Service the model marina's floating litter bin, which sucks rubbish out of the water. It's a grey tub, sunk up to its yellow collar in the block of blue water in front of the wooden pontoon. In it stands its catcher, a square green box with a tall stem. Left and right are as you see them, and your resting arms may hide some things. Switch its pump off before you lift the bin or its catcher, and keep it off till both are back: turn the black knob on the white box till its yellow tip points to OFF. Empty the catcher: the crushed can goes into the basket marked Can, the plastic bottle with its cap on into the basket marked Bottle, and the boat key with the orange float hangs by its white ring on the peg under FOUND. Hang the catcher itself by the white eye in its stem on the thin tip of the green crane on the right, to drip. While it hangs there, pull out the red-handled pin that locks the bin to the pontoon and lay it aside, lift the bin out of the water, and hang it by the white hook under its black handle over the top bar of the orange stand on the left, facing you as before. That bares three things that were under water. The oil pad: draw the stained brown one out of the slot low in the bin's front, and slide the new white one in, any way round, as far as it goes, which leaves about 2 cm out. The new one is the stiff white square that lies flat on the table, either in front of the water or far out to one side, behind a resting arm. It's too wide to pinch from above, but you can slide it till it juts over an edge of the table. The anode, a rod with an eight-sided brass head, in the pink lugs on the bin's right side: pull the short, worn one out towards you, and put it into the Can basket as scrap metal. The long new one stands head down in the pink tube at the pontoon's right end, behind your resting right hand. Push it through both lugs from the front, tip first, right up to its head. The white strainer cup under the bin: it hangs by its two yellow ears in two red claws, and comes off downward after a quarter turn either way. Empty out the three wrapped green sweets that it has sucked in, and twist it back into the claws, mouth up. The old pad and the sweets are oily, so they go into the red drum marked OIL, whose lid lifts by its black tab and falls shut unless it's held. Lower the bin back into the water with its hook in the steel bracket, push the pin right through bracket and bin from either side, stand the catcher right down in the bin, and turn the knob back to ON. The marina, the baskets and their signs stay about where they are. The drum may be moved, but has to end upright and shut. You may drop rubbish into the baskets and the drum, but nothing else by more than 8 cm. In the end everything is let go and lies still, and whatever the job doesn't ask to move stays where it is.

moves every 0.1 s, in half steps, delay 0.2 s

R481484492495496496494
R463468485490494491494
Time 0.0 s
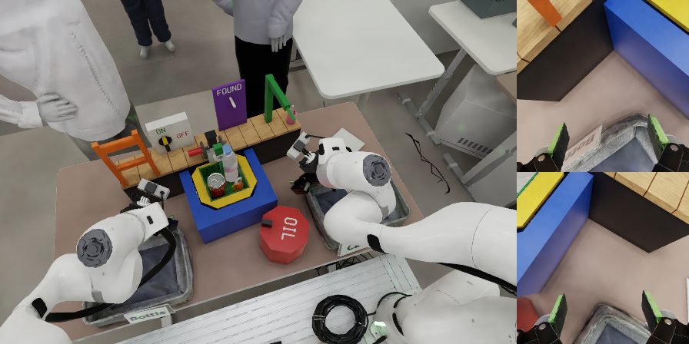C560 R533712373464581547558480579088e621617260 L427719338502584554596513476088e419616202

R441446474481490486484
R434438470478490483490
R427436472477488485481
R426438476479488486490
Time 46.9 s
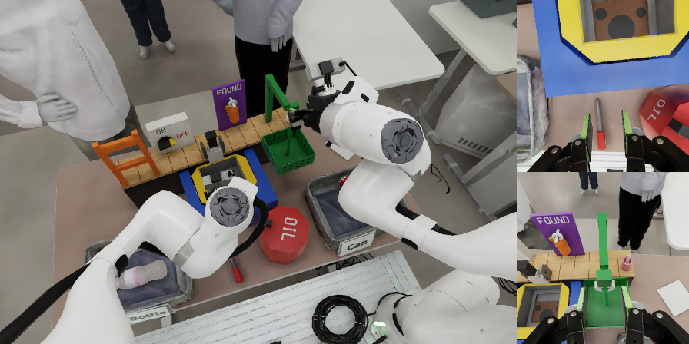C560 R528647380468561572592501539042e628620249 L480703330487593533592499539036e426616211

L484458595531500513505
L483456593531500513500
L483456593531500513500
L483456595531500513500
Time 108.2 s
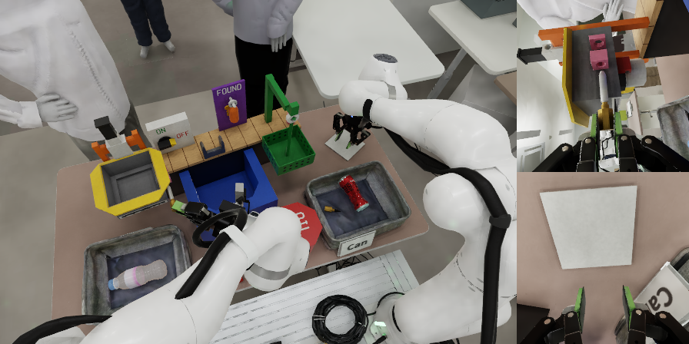C560 R580735417485598485570500428047e607629312 L448685330407500537500600500018e443622232

R501498502
hold
hold
hold
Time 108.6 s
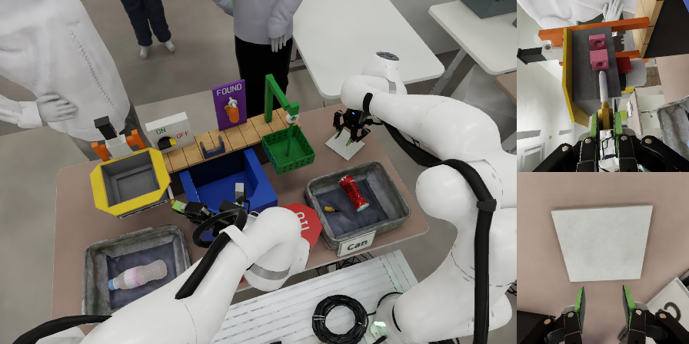C560 R580736419483597483571500429047e607632317 L448684330407500537500600500018e443622232

hold
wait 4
R484518485 L495500509
R468536468 L493500517
R467536470 L493502517
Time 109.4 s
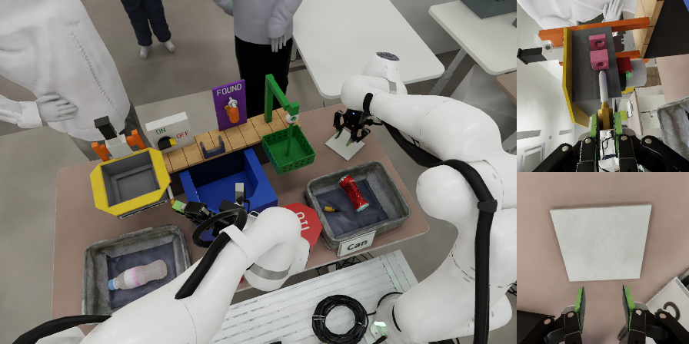C560 R580737418483597483571500429047e607631317 L448684330407499537499600500018e443623232

R477530479 L491502522
R484530483 L490500528
R489524488 L489500522
R492518498 L489502522
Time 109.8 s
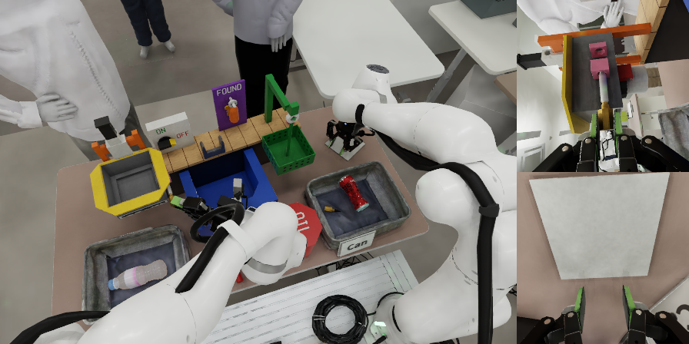C560 R574744412484597483571500429047e606631315 L446684335407499537499600500018e443623234

R499512504 L491500522
R499518502 L487500530
R498512501 L493500517
R498504501 L495502509
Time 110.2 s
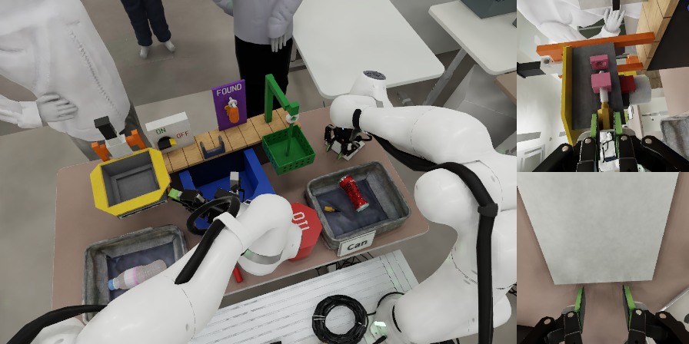C560 R573748411484597484571500429047e605631316 L443684340407500537499600500018e443624236

R498504501 L495502509
R498504501 L494500515
R498504501 L493500517
R500504500 L494500515
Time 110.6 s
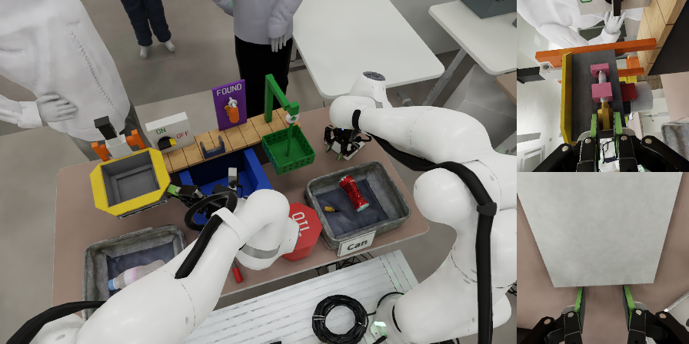C560 R573748412484597484571500429047e605631316 L442684342407499537499600500018e443624237

R500504500 L494502513
R500504500 L495502509
R500504500 L499502504
R500504500
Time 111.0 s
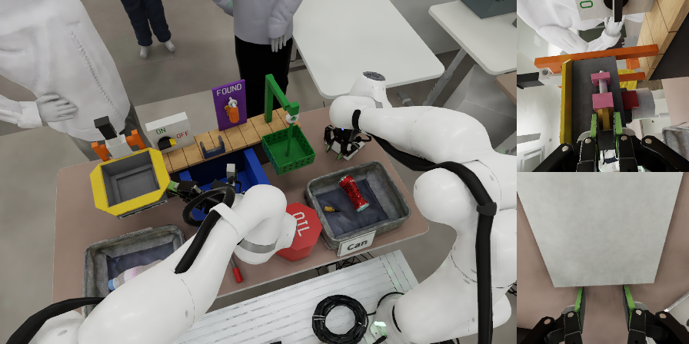C560 R573748412483597484571500429047e605631316 L441684345407499537499600500018e443625238

R500504500
R500504500
R500504500
R500504500
R500504500
R500504500
R501500502 L499502504501498498514
R503498505 L499502502501498498514
R520498516500510500500 L499502502501500498514
R536498525500518500500 L498502499500500500506
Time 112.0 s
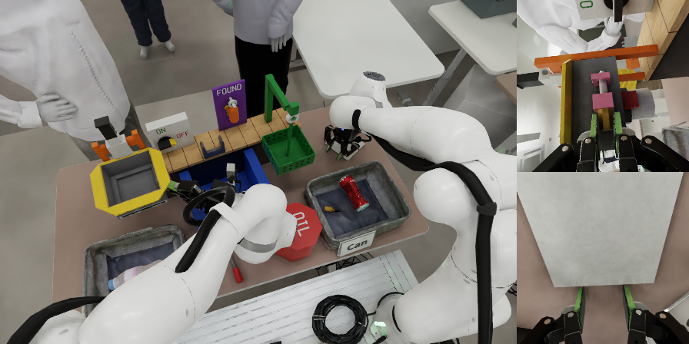C560 R573748412483597484570500429047e606631316 L441684345407500536500600500026e443625238

R544498528500520500500 L517500491
R538498526500520500500 L537498482
R534498527500522500500 L551500475
R536498527500522500500 L549500477
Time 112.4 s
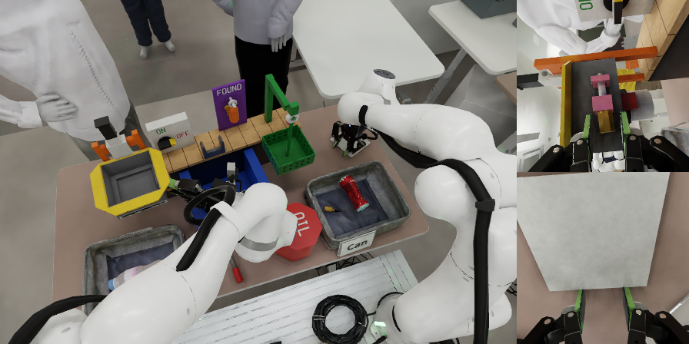C560 R582748417481597487559500419047e607632318 L444684344407500537500600500032e445626239

R540498528500520500500 L522502488
R538498528500520500500 L504500495
R520498516499512502500 L497500497
R517498513499510502500
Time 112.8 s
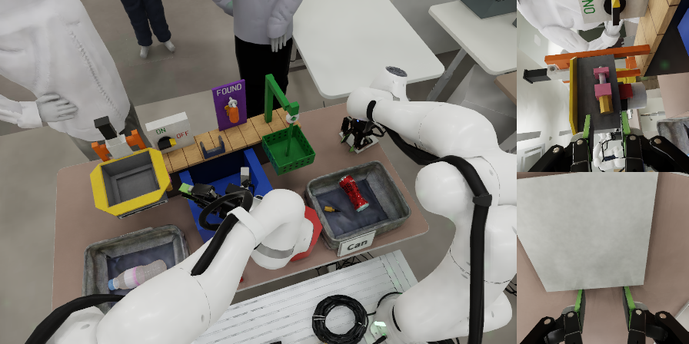C560 R590748422480597490545500411047e609634320 L451685342407500537500600500032e447627239

R518498516498512499500 L501500496
R526498518500512500500
R514500510500506500500
R510500507500506500500
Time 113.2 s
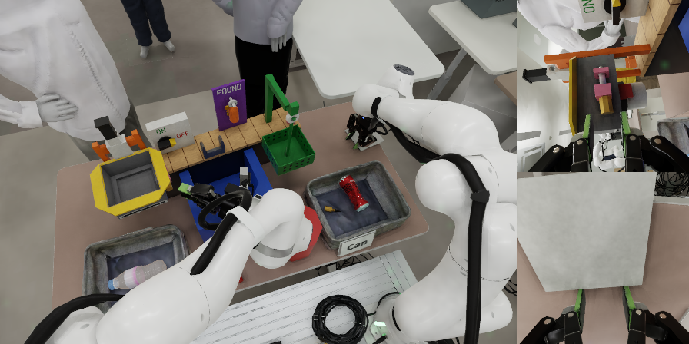C560 R593748425479597491539500408047e610634321 L450685342407500537500600500032e447627239

R510500509498506499500
R514498510500506500500
R514498508500506500500
R512498508500508500500
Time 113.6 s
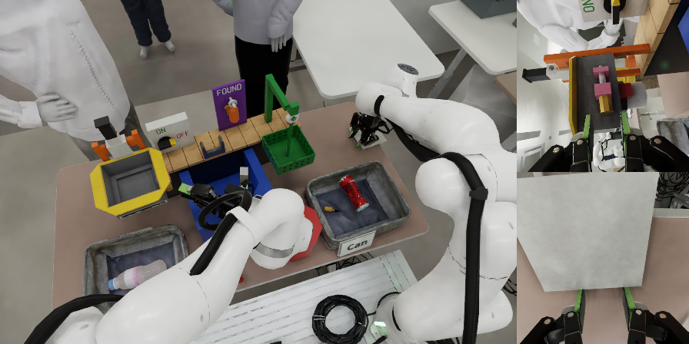C560 R596748427478597492534500406047e610635322 L451685341407500536500600500032e447627239

R512498508500508500500
R508498509
R503500505
R499498502
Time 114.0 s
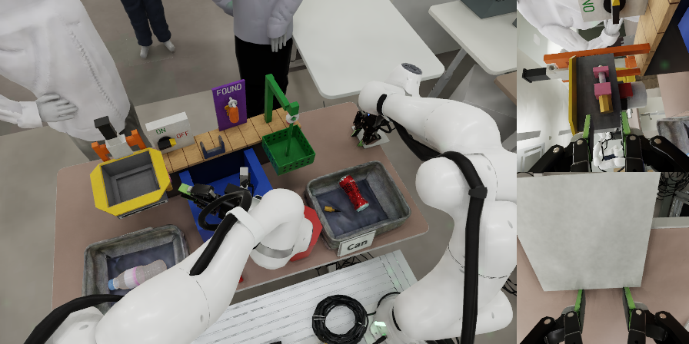C560 R599748428478597493529500404047e611636322 L451685341407500536500600500032e447627239

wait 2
R498484499
R496468499
R505454497510496507500
R518452497523490515500
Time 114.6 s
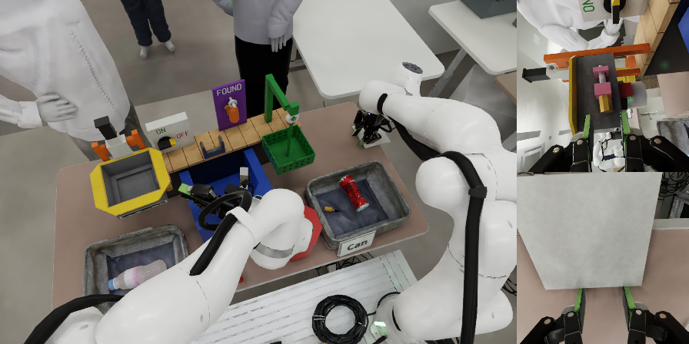C560 R598745429477597494530501404047e612634320 L451685341407500536500600500032e447627239

R538474492542484529493
R542494493550480536493
R529506494533488524495
R521500498529488521495
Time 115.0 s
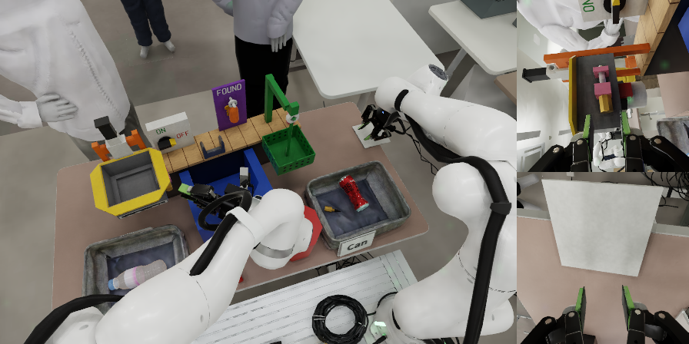C560 R605739428460590515537531413040e616629313 L451685341407500536500600500032e447627239

R507490506527488516495
R530498496535488523495
R522498496525488516500
R527494500533486522500
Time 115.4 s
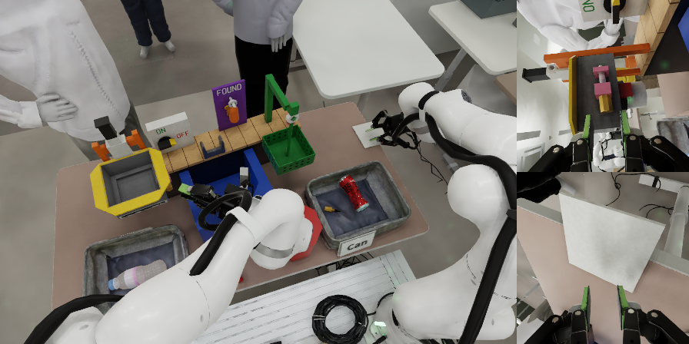C560 R610739428447580529539553425035e621627310 L451685341407500536500600500032e447627239

R516494501527488514500
R535498502539486524500
R544496498551474523494
R563492500562470529494
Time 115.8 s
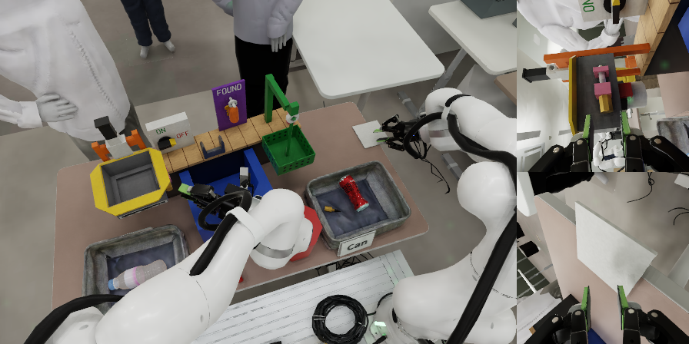C560 R615738427434564539538573443035e628629311 L451685341407500536500600500032e447627239

R572496496563468521494
R563494500563468514500
R543496502545478509500
R533496501529484507500
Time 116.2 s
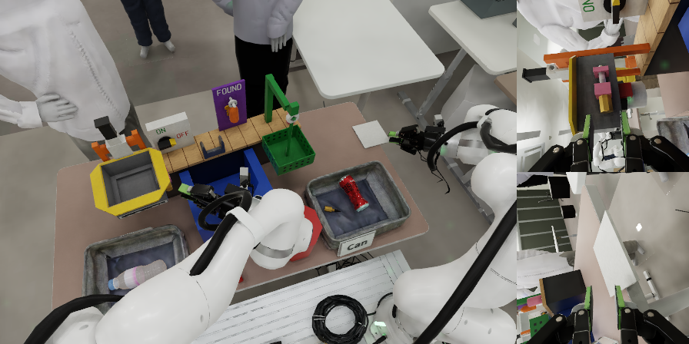C560 R629738426416532544532594493029e640636317 L451685341407500536500600500032e447627239

R508494500512492501500
R499494502
hold
hold
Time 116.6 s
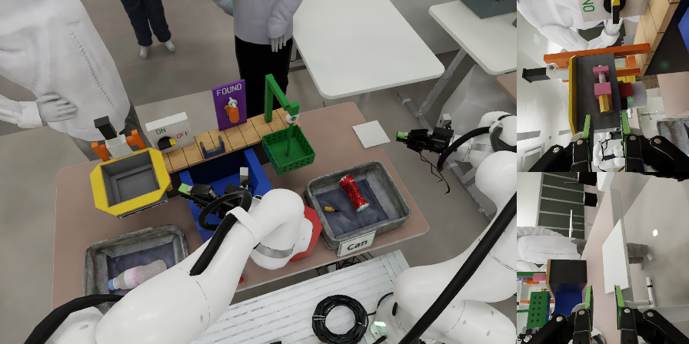C560 R633737427412524542529596506028e646642321 L451685341407500536500600500032e447627239

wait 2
R501514498497500512500
R503530497493502523500
R509542498493502531500
R510540501491502531500
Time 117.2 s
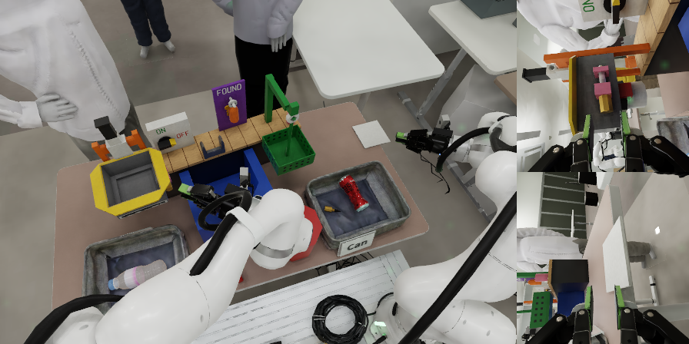C560 R633739426411520542524597504028e647644322 L451685341407500536500600500032e447627239

R493522510494502521500
R479514515497502512500
R478504512
R486502511
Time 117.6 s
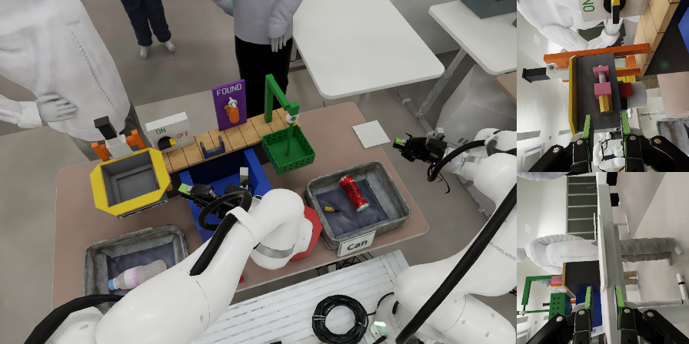C560 R632747426410505542505600498028e654654327 L451685341407500536500600500032e447627239

R489500509
R485500510
R485502510
R487502509
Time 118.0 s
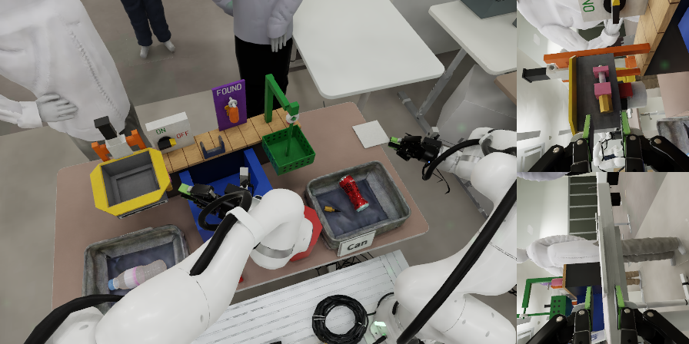C560 R629747428410505542505600498028e653655328 L451685341407500536500600500032e447627239

R490500507
R492500506
R494500505
R497500503499500502472
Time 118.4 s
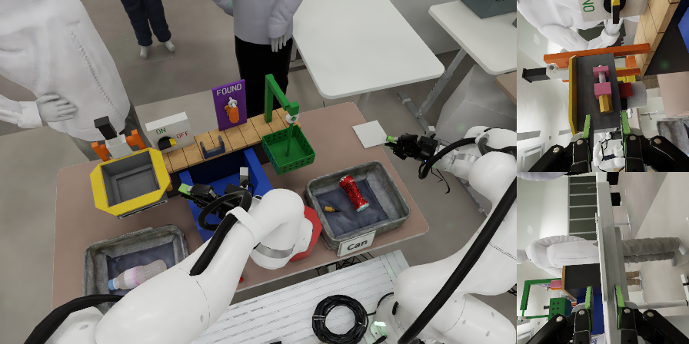C560 R626747429410505542505600497028e652655328 L451685341407500536500600500032e447627239

R499500502499500502472
R499500502500500500475
R501500502502500501485
R501500502500500500494
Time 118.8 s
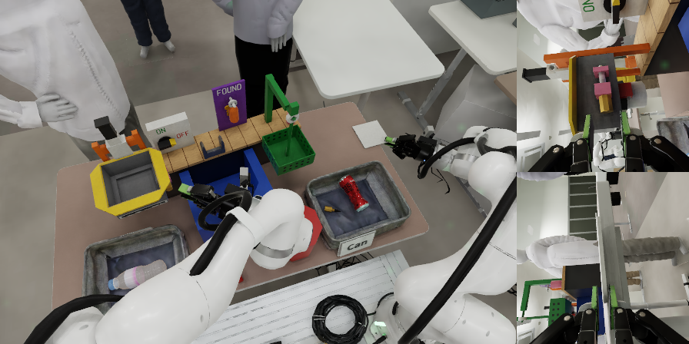C560 R626747429410505542504600497007e652655328 L451685341407500536500600500032e447626239

R499502502500500500494
R499502502500500500494
R500484500 L497500491499496481500
R500464500 L495498480500494465500
R498436499 L493490473498492443500
R499426498 L491494466498488435500
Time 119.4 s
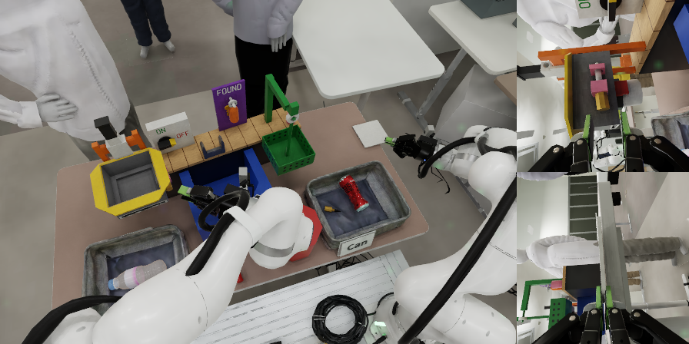C560 R626745429410505542504600497006e651653328 L450685340406508535508600500032e445625237

R472430481492502491495 L489500466499486431500
R449436466484504483495 L489500466499488433500
R420440454479504471495 L492502464499490433500
R412444451478504469495 L490498462499488433500
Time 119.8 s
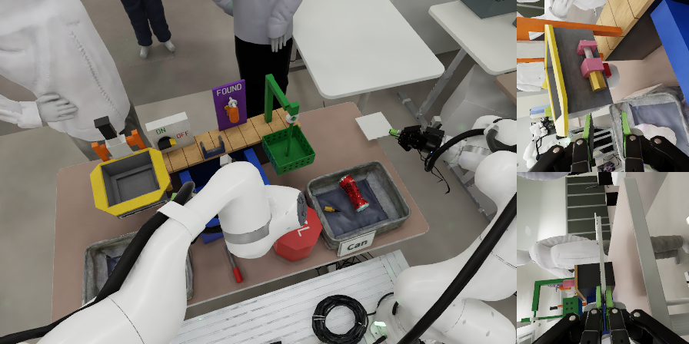C560 R622730426410513543510599492006e643640318 L449683332421556525559581504032e431618223

R415452448476504470495 L488498463501488432500
R418454447476504470495 L486498463501490432500
R421450450476502470495 L476498453503490432500
R417448449476502470495 L467496449505488433500
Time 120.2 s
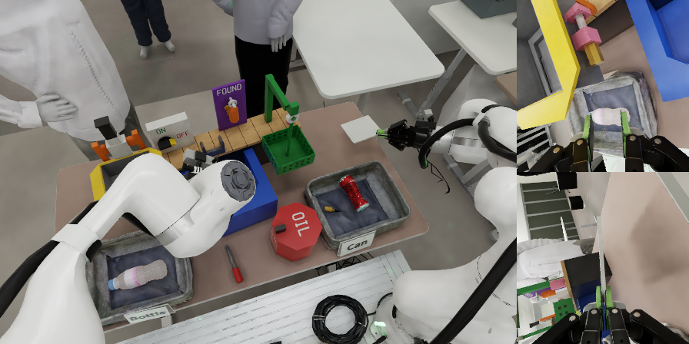C560 R606720417416537541530593477006e627624300 L447682324452585520588547511032e418616209

R419452449476504470495 L444496444512490451500
R421452450476504470495 L422496440519492470500
R423450444479500471495 L439500453517496486500
R428450439481494473495 L456500472512498493500
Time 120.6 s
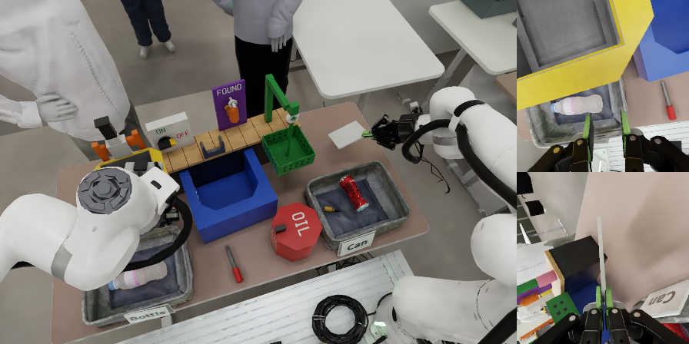C560 R586707405430564532551576459006e613617277 L435680311491596525598504522032e401622186

R441456424489484480495 L482502499
R450456416495476488495 L496500505
R465460406503466497495
R474462398508458502495 L501498504
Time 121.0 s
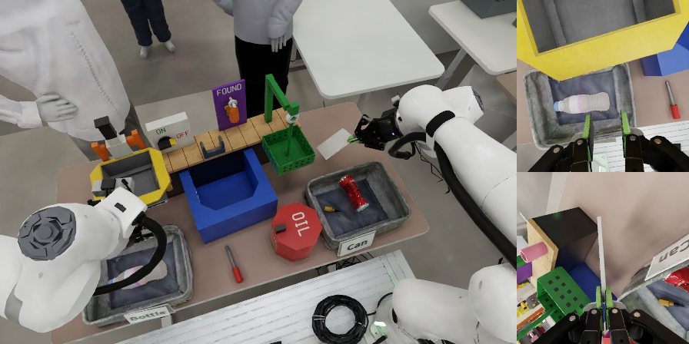C560 R573698392438576520565564458006e608617263 L430680307494595530597499523032e395627174

R483466395512452510495 L501498504
R490468393517448513495
R490470393517446513495
R490470391517448513495
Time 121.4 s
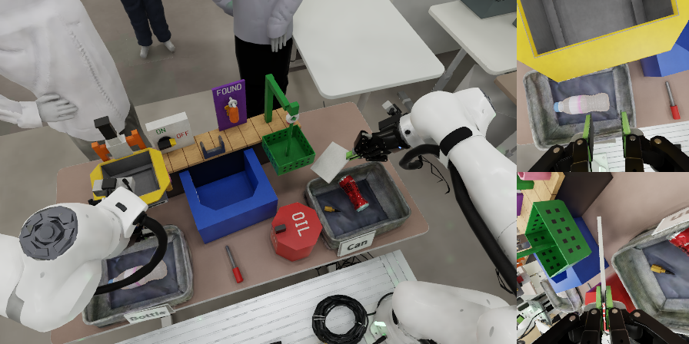C560 R567690367431572502572569492006e609620248 L430680308493595530597500523032e395627175

R486468392514448515495
R484470393514446517495
R462474403506448521495
R442478412497452524495
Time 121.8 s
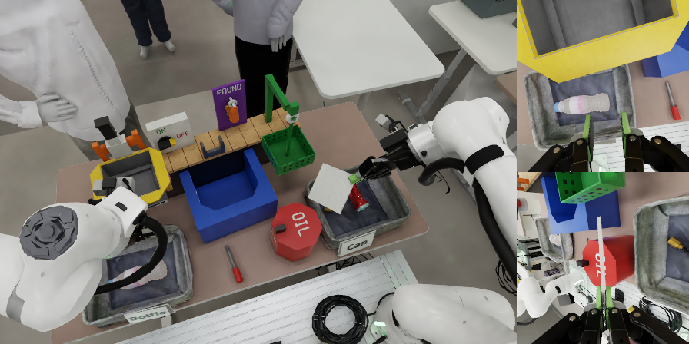C560 R564683343427566481560575529006e613622240 L430680308493595530597500523032e395627175

R416488440484464527495
R401492462473472528495
R389498486467482528495
R388500496462488524495
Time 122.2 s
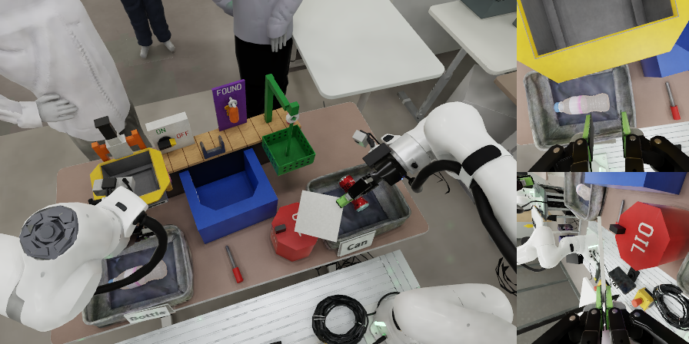C560 R550681329425551457538585536006e618621243 L430680308493595530597500523032e395627175

R389500501458500515495
R388498498456504508495
R387498496452516499495
R388500496445524490495
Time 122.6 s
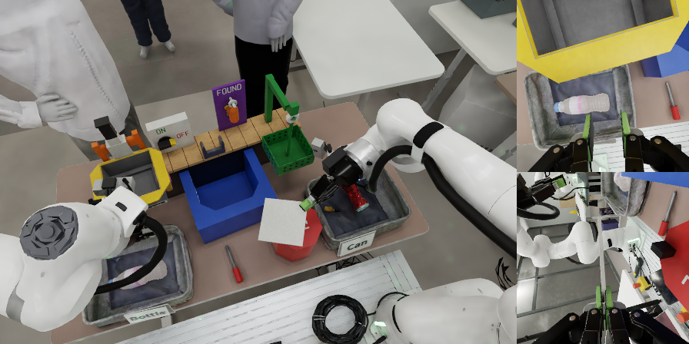C560 R524682327422522441523597506006e615617264 L430680308493595530597500523032e395627175

R397502497445532480495
R403502497448534472495
R409500496449534468495
R410498494448534470495
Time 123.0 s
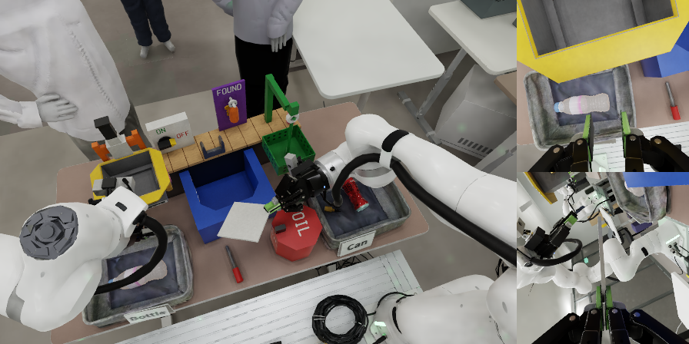C560 R502683326413512452534585460006e612616268 L430680308493595530597500523032e395627175

R434500499463526479495
R454500499477518487495
R482496503487508494495
R494496500
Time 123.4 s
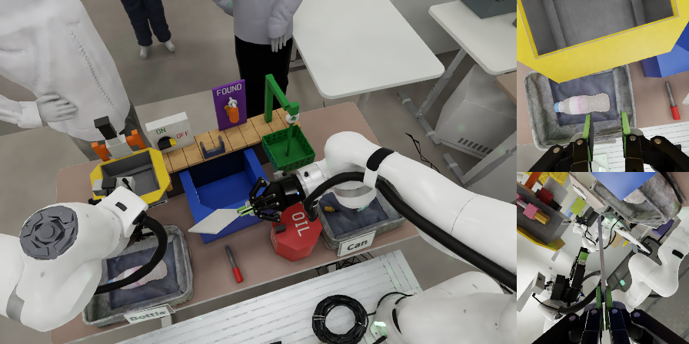C560 R488684325408516465537565433006e612617264 L430680308493595530597500523032e395627175

R499496502
R501496502
hold
hold
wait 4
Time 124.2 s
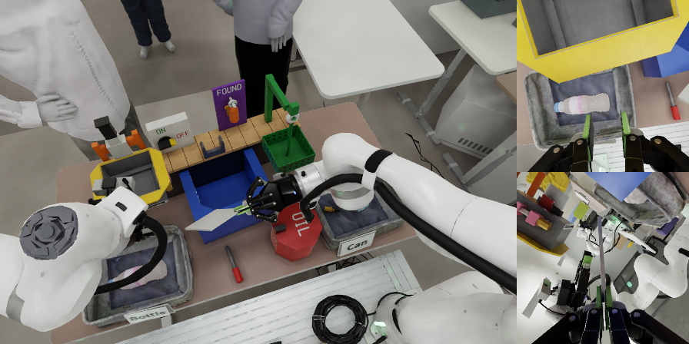C560 R487683326407516466536562430006e612617263 L430680308493595530597500523032e395627175

hold
L516496501502514509500
L534494499504528516500
L546494499505530518500
L539494501504530516500
L537494502504530516500
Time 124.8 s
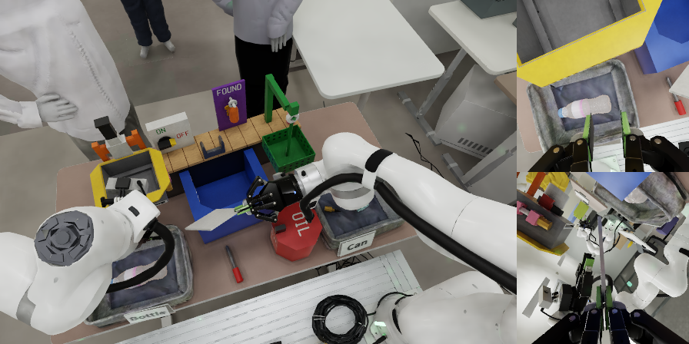C560 R487683326407516466536562430006e612617263 L436679308489593534599509506032e395627176

L539492501505530518500
L540492499505530518500
L540494499506530516500
L537494501506530516500
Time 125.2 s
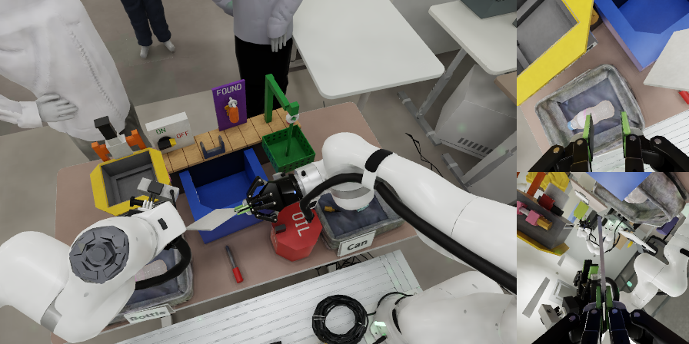C560 R487683326407516466536562430006e612617263 L444677308486591540596522484032e394626177

L539494501505530518500
L539494501503530518500
L539494501504530516500
L539492501506530516500
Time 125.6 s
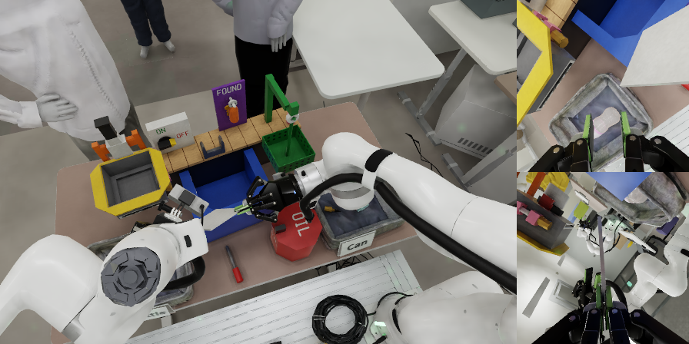C560 R487683326407516466536562430006e612617263 L452676308484587547586535463032e394625179

L540492499506530516500
L539494501505530518500
L539494501505530518500
L539494501506530516500
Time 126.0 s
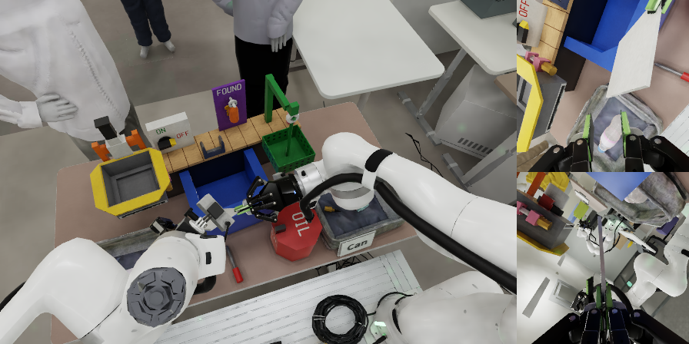C560 R487683326407516466536562430006e612617263 L461674309485583554569547446032e394625181

L540492499504530516500
L537494501504528516500
L535494502504524514500
L525496501503518509500
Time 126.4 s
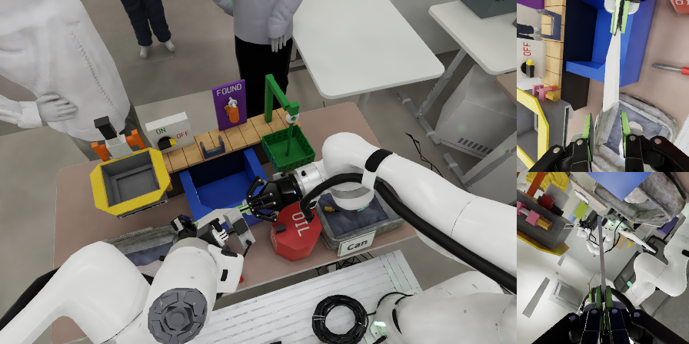C560 R487683326407516466536562430006e612617263 L468673309487580559551556435032e394624183

L513502506502512507500
L508508509501508504500
L509512511501508504500
L508510509501508502500
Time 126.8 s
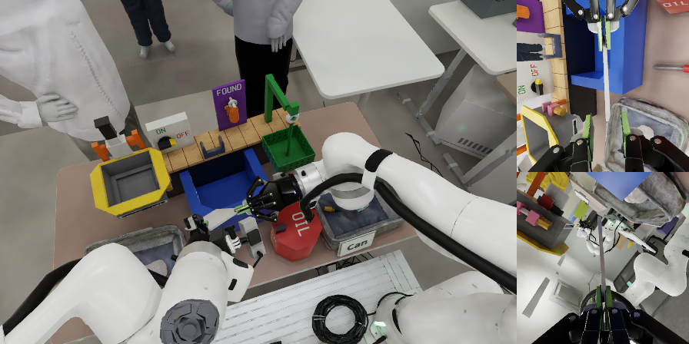C560 R487683326407516466536562430006e612617263 L473673310489578562538561431032e394623185

L506508508501506502500
L505508506
L505506506
L503504505
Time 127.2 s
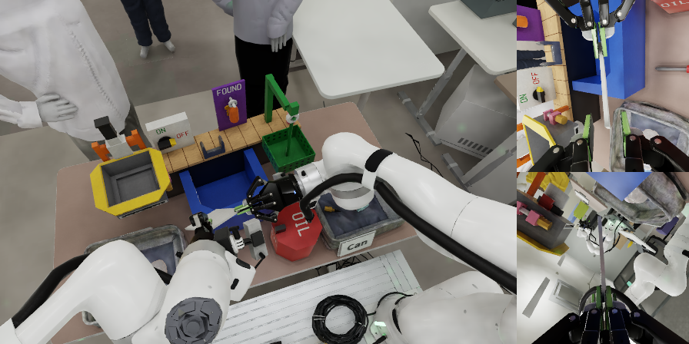C560 R487683326407516466536562430006e612617263 L474675312490577563534562429032e395622186

L499500502500502500468
L500500500500502500468
L501500498500500500471
L501500498500500500481
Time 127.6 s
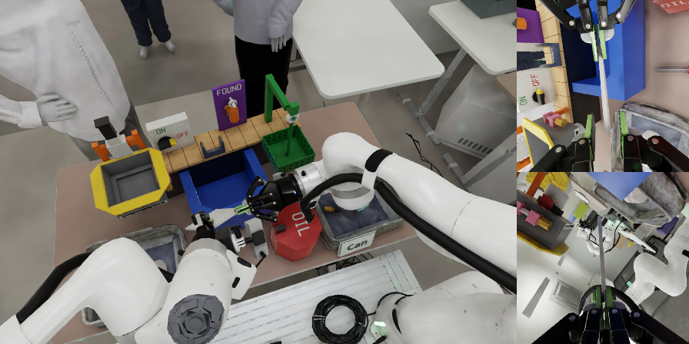C560 R487683326407516466536562430006e612617263 L474676312490577563533562429019e396622187

L501500498500500500492
L501500498500500500494
L501500498500500500494
R500500500500500500523 L501500498500500500494
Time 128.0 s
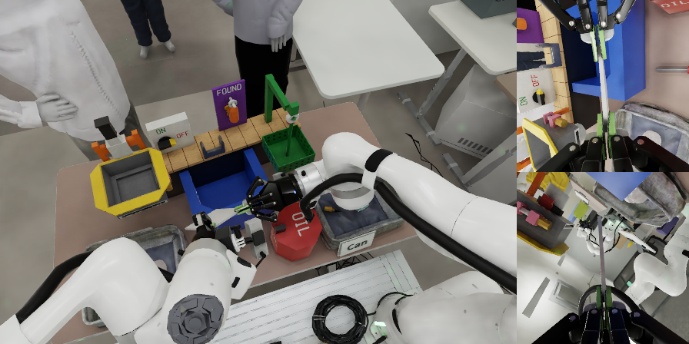C560 R487683326407516466536562430006e612617263 L474676312490577563533562429006e396622187

R500500500500500500523
R500500500500500500521
R500502500500500500512
R519498506
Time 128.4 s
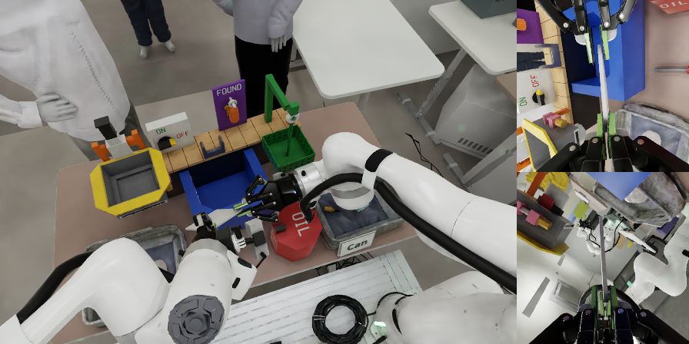C560 R487683326407516466536562430026e612617263 L474676312490577563533562429006e396622187

R540494514
R570490525510496493500 L487506500496482507494
R581488528520490487500 L477516501489466516494
R582488534537478473500 L476526505482450526494
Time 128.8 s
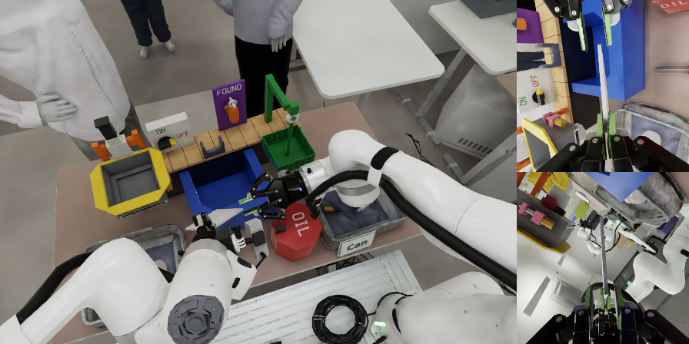C560 R495683329408518466538564433028e613617262 L472676312487578562536562430006e399621189

R577494537550470465500 L473534507479442529494
R573494542555468462500 L465532506484438535494
R574496538552468463500 L464528502490438535494
R580500540554470464500 L461524497504446543494
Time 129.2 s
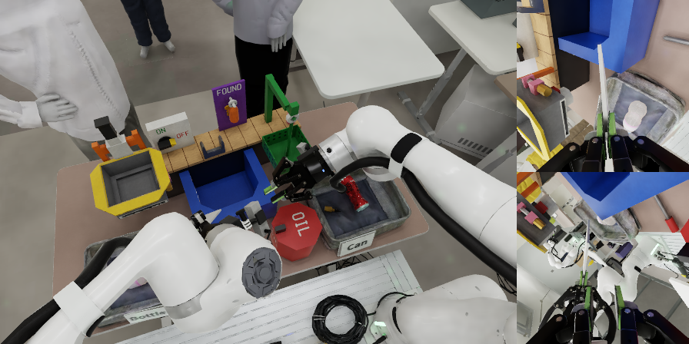C560 R511681337423551461563570467028e615617259 L465684313448577537550563440006e416617202

R577494542556470466500 L461520497517454549494
R580494540557470471500 L466514488532470555494
R581496543558468473500 L469508487537480557494
R584496548561468478500 L470506483542490556494
